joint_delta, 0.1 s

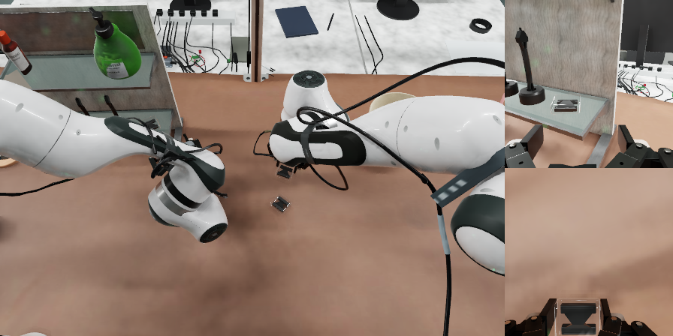R joints 47 40 -11 -96 13 136 52, 537 -100 55, 0 4 -100, -37 -93 -4, 52. L joints -4 45 -48 -123 116 82 -148, 563 247 142, 87 45 -20, 46 -89 1, 85. Camera 14 2 887, 53 0 -85, 2 -100 1

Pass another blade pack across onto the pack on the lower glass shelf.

R525464490487471466503460 L489473466457487488500499
